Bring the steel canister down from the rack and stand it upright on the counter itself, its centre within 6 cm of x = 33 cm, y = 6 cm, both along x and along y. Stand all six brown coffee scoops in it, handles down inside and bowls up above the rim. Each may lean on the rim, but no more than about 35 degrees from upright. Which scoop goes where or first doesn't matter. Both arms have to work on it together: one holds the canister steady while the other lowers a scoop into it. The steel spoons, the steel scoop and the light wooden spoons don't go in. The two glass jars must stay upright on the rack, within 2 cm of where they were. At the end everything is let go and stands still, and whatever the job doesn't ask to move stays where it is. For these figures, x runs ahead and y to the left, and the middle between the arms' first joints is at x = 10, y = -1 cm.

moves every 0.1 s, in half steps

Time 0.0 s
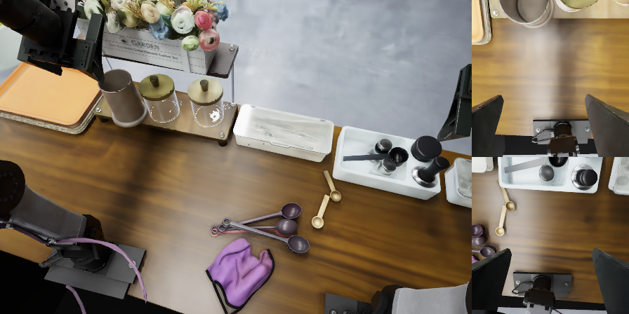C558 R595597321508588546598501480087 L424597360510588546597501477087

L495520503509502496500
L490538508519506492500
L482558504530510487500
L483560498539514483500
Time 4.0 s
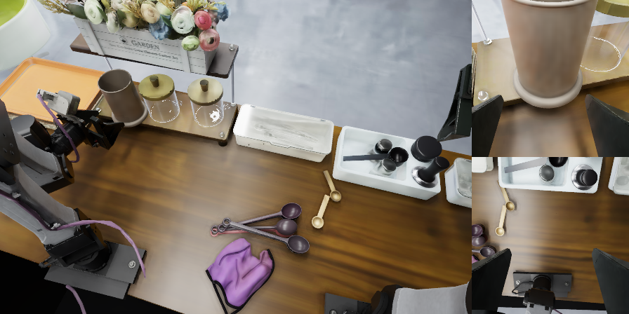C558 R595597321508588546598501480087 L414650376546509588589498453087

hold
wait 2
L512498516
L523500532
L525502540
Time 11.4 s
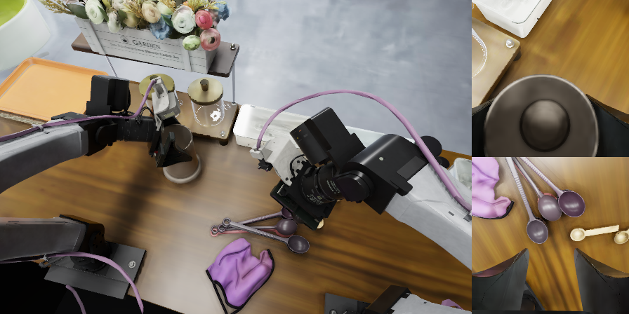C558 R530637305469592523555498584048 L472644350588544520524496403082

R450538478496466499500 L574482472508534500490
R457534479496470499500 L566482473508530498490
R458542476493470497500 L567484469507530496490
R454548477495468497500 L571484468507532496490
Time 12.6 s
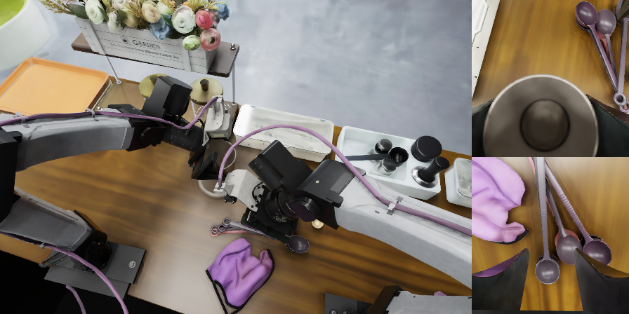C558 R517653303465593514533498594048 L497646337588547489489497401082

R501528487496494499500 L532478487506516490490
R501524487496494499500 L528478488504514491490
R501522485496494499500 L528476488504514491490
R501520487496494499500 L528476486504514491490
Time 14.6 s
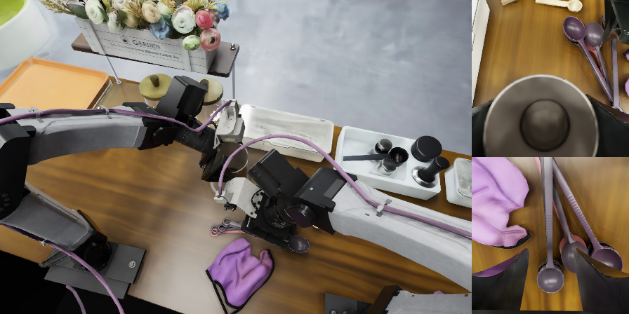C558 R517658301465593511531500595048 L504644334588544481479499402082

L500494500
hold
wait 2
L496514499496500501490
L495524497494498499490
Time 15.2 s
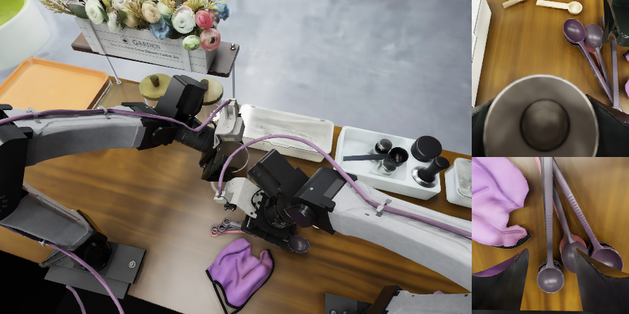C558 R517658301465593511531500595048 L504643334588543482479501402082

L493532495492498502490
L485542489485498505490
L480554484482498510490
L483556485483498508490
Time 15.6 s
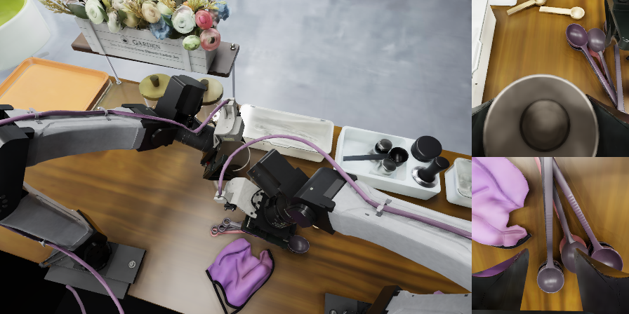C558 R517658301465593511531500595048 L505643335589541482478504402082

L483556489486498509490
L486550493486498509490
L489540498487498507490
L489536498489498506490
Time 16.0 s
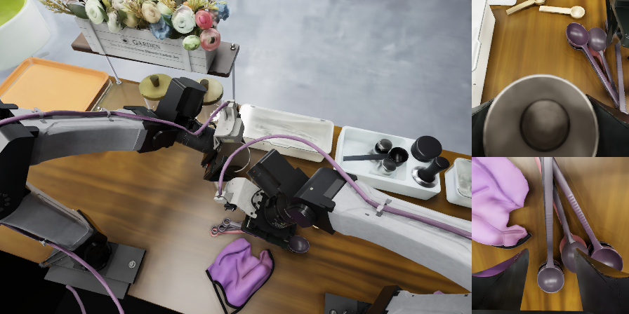C558 R518658301465593511531500595048 L505644335589541481478504402082

L489536496489498506490
L489538494488498509490
L489538494488496509490
L489538494488496509490
L487538497488496509490
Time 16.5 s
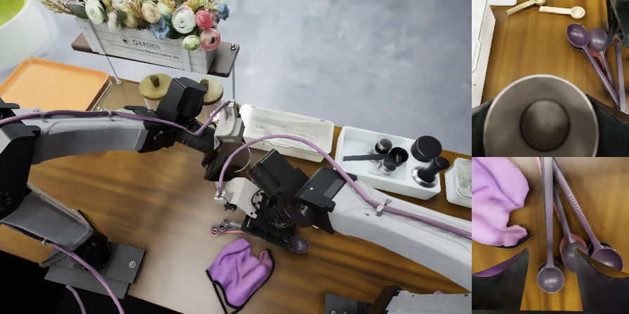C558 R518658301465593511531500595048 L505645335589541481478503402082

L487536495490498508490
L491526496493498506490
L494512499
L494506499
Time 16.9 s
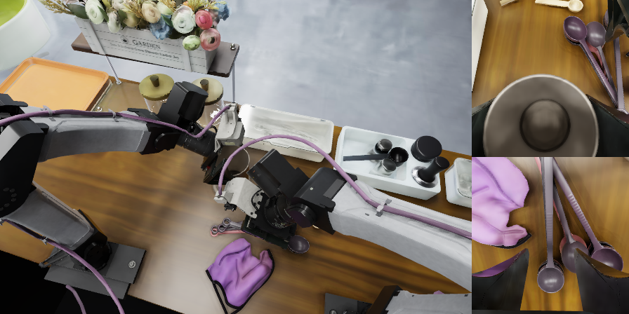C558 R518658301465593511531500595048 L504648334589542480479499402082

L496506499
L496506499
L496506499
L496506499
L496506499
L496506499
L498506498
L498506498
L498506498
L498506500
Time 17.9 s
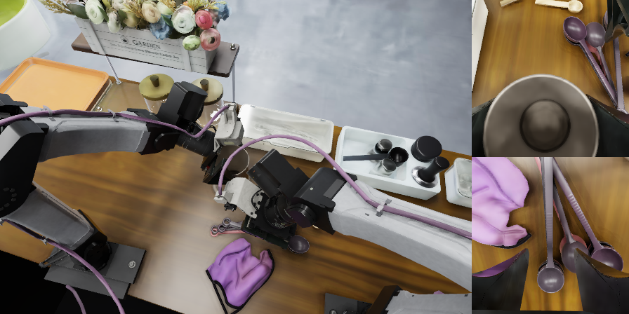C558 R518658301465593511531500595048 L504647334589542480479499402082

L498506500498498502514
L498506500498498502506
L498504500498498502505
L505492505
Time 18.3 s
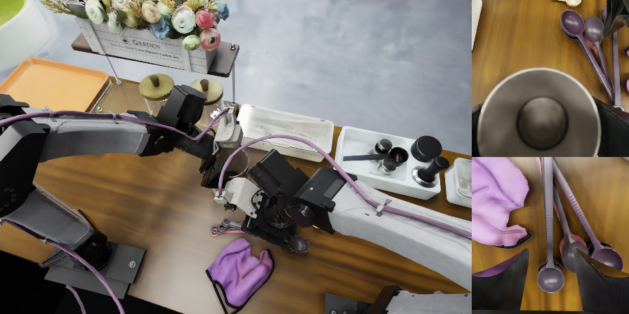C558 R518658301465593511531500595048 L503650333588543480479497402086

L508488507
L506488507
L502496508502502489500
L498504509501502484500
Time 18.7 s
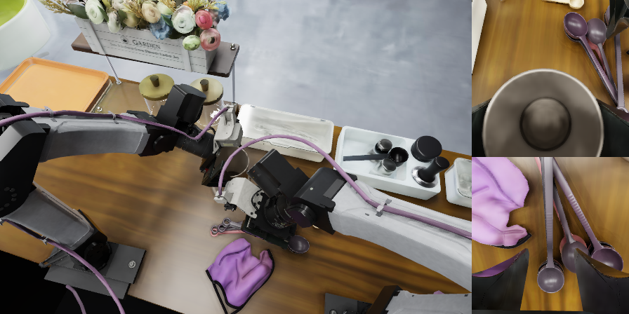C558 R518658301465593511531500595048 L504649335589541482480500402086

L490520502496502480500
L481536490488504480500
L481538486486504481500
L478536484484506481500
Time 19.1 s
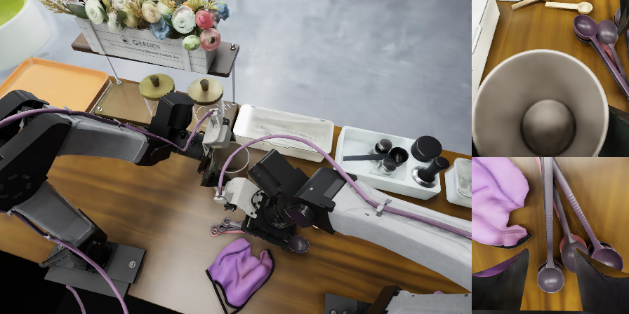C558 R518658301465593511531500595048 L502653337594529484482504402086

L480530482484506481500
L482530481482508483500
L481528479483508485500
L483526479483508489500
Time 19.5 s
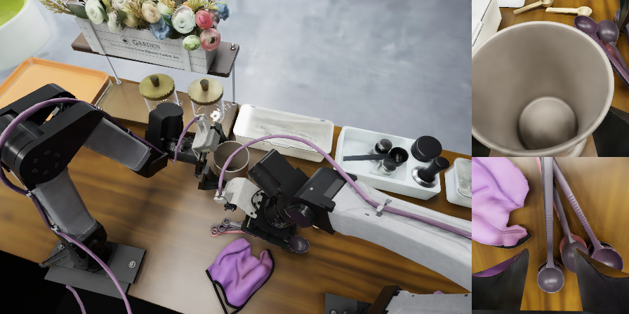C558 R518658301465593511531500595048 L500656338597518483482504402086

L485520479484506493500
L488518480486506493500
L488516484488506490500
L488518484487506495500
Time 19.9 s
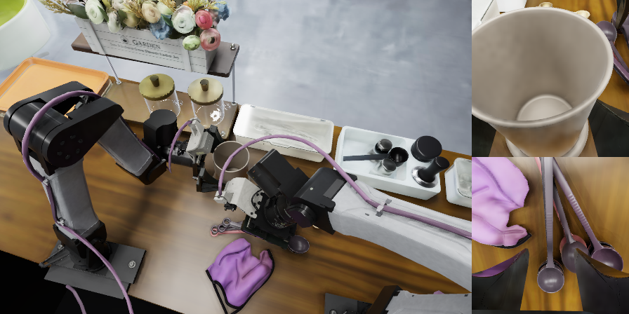C558 R518658301465593511531500595048 L499658337598511482482503402086

L488518482485506497500
L488514484489506494500
L488514484489506498480
L490514484488504503480
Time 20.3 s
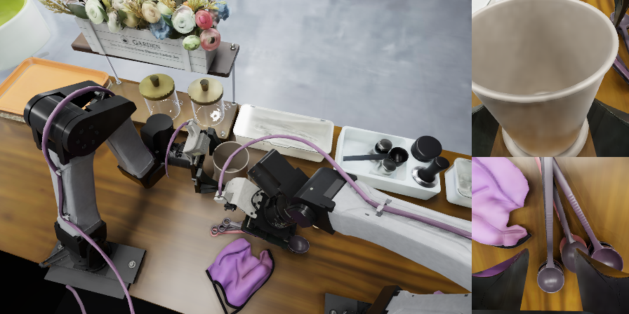C558 R518658301465593511531500595048 L498660337598508481481502402084

L493508485492504502483
L493508485492504502483
L493508485490504502483
L493508485492504502490
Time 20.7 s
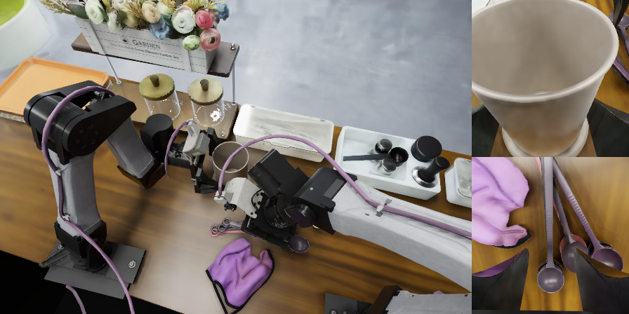C558 R518658301465593511531500595048 L498659337598507481481501402084

L495508487492504502490
L496508489492504502490
L496508491494502501490
L498508490495502503490
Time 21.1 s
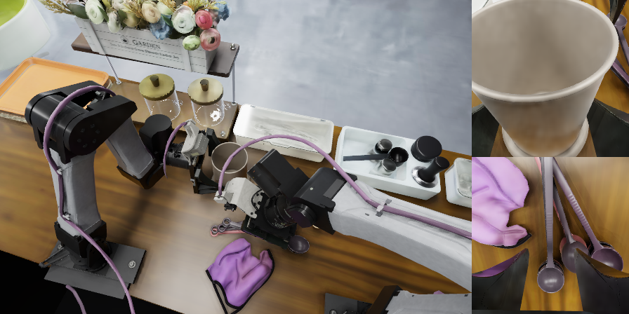C558 R518658301465593511531500595048 L498659337598507480480501402084

L498508492495502503490
L499506494
L499506494
L499506496
L499504496
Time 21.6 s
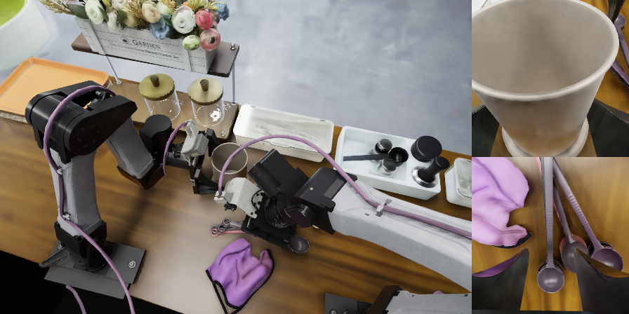C558 R518658301465593511531500595048 L498659336598507479479501402084

L499504496
L500504498
L500504498
L500504498
L500504498
L500504498
L498504498
L498504498
L500504498
L500504498
R505506493 L500504498
R510512488496500499500 L500504498
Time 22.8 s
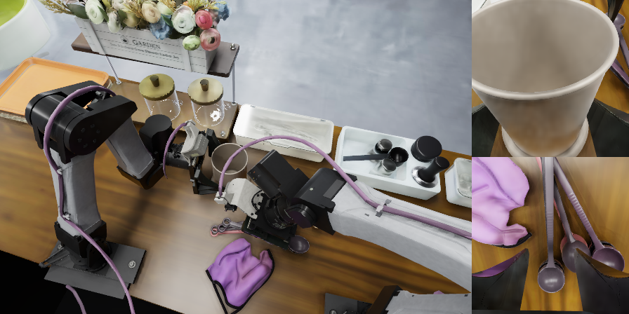C558 R518659300466594511531500595048 L498660336598507479479501402084

R508518490498500498485 L500504498
R499516496500500502485 L500504498
R496526499501500504483 L498504498
R496534501500500502491 L498504498
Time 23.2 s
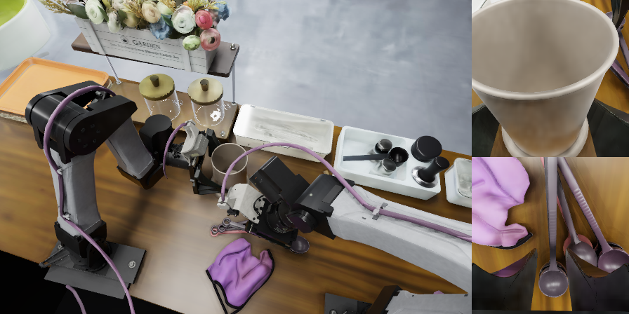C558 R519663300467594510531500595028 L498660336598507479479501402084

R498538498498500500495
R498536498
R498526498
R496518499
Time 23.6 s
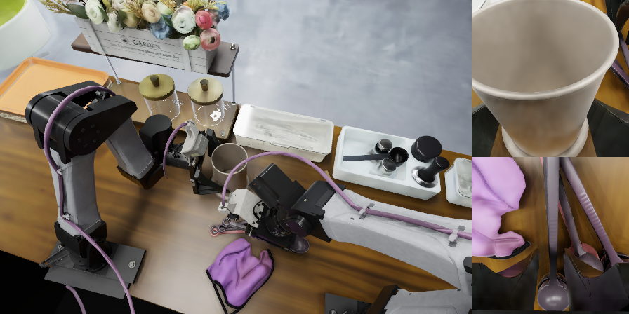C558 R520669299467594510531501595026 L498660336598507479479501402084

R496510501500500502474
R494504501501500504474
R496500501501500504489
R496500501500500502489
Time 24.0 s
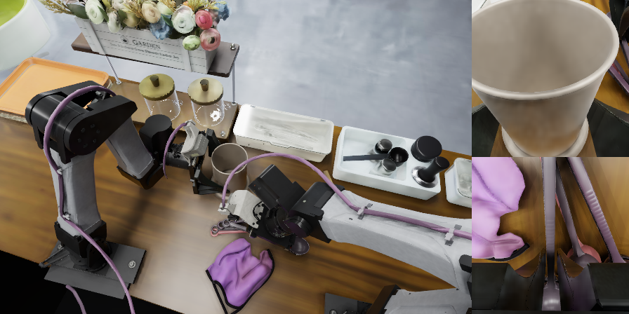C558 R520669299467594510531501595012 L498660336598507479479501402084

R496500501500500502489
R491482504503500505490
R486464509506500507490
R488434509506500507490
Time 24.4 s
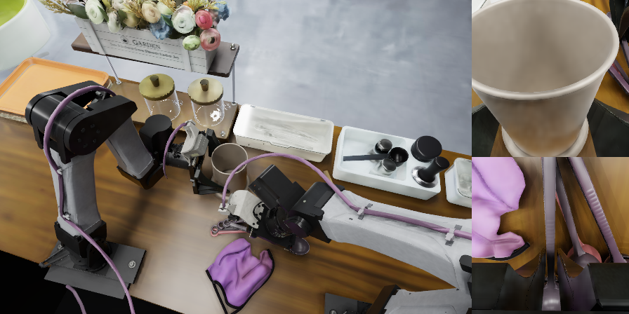C558 R520669298469595508531502595012 L498660336598507479479501402084

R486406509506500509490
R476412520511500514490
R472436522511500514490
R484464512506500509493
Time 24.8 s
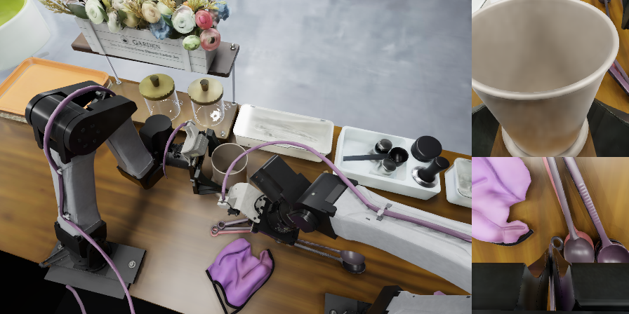C558 R520661299467594510531500595003 L498660336598507479479501402084

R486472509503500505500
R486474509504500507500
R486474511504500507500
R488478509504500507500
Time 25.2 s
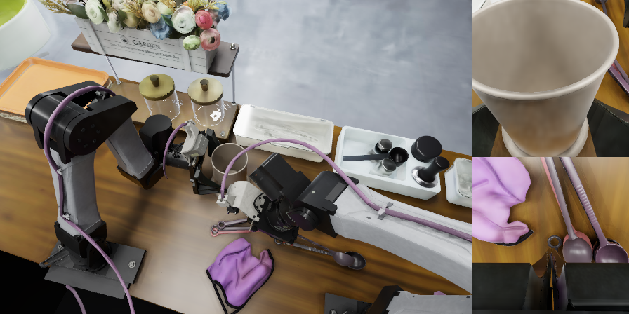C558 R519659300466593511531500595000 L498660336598507479479501402084

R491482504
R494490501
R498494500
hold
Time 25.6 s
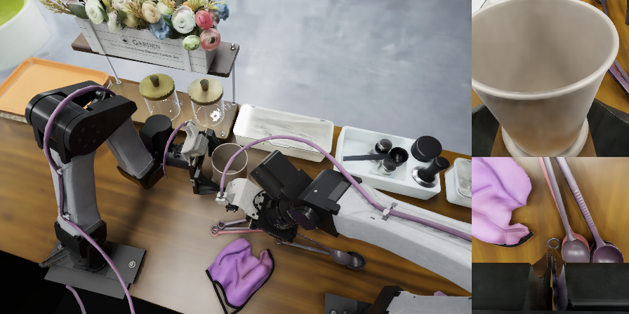C558 R518658300464593512530500595000 L498660336598507479479501402084

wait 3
R505526495497498497500
R510546492495496495500
R516556488493496495500
R528570478490496492500
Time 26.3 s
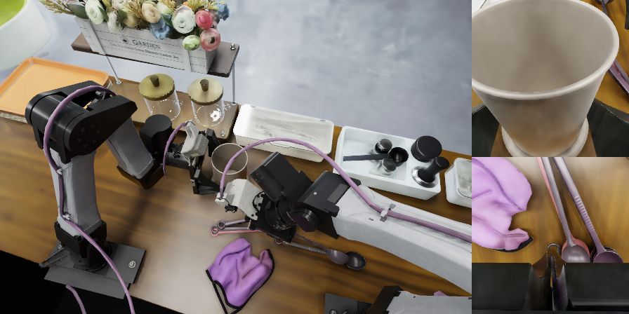C558 R517660300462592512530500596000 L498660336598507479479501402084

R532570479490496490500
R535566480492498490500
R531556483492498491500
R529550483492498491500
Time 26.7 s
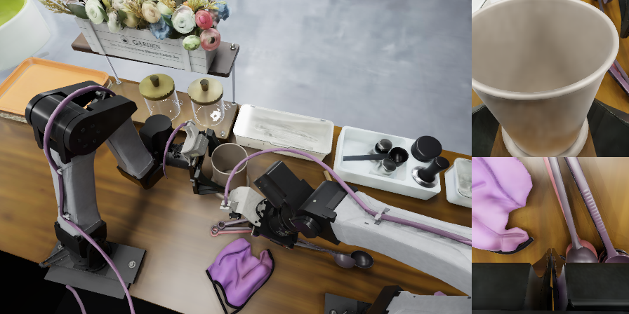C558 R519665299462592511529501596000 L498660336598507479479501402084

R530544485494498491500
R530544485494498491500
R530542485494498493500
R525532493497498495500
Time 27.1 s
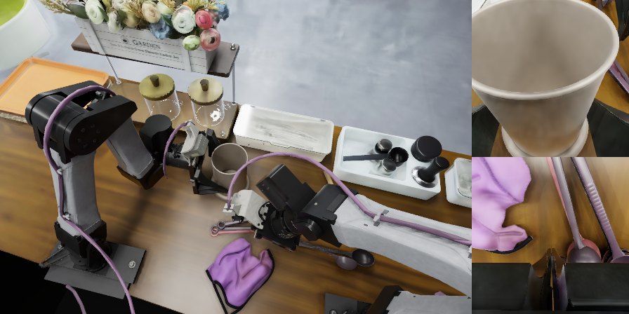C558 R520667298463592510529501596000 L498660336598507479479501402084

R520522496500498498500
R516518497
R515520495
R515520493
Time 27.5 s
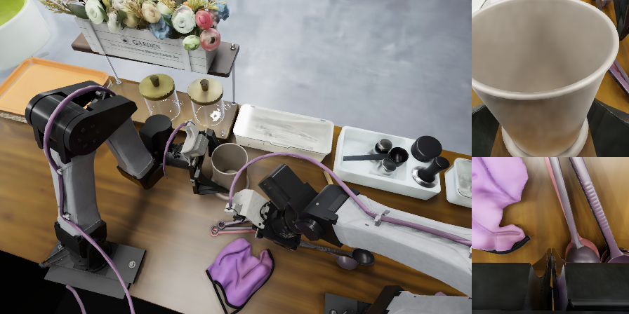C558 R521667299462592511529501596000 L498660336598507479479501402084

R517520492
R517520492
R517520492
R513516493
R507510496
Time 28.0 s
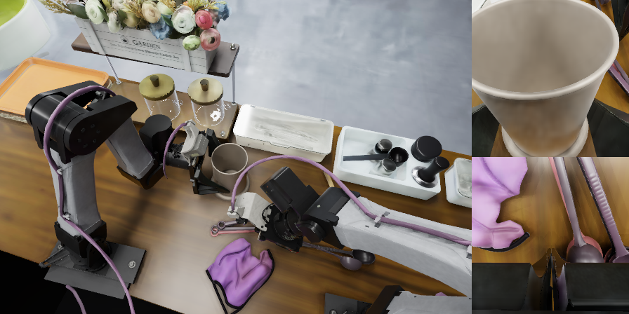C558 R522669298463592510528501596000 L498660336598507479479501402084

R503506497
R502504498
hold
hold
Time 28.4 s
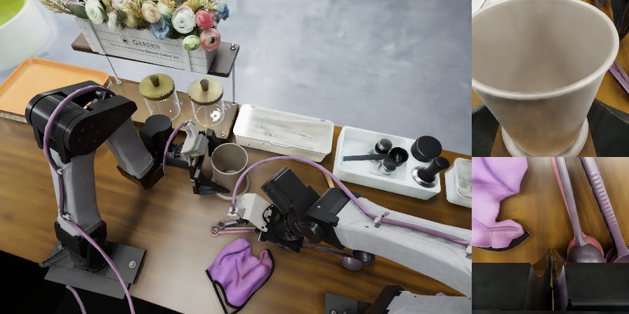C558 R523670298463592510528501596000 L498660336598507479479501402084

hold
R505502493498506498500
R508502488500512498500
R508500488500512500516
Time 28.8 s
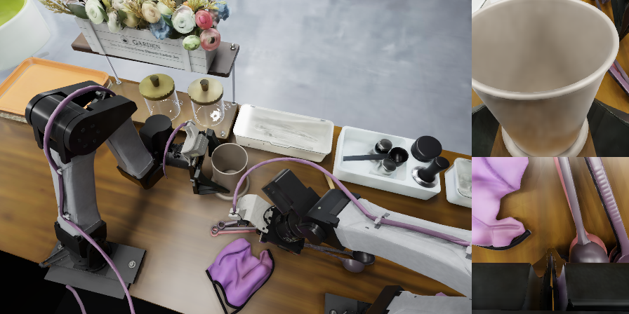C558 R524670297464593509529502596001 L498660336598507479479501402084

R505496495500510500516
R500494502502508500512
R498496502502506500500
R498496500
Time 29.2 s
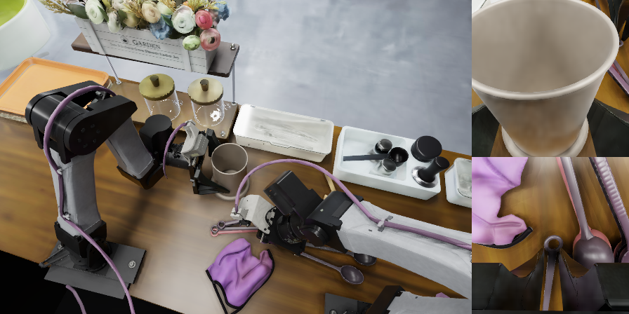C558 R524670296464593510532502595015 L498660336598507479479501402084

R498496502
R498494502
R498492502
R498472500502500500506
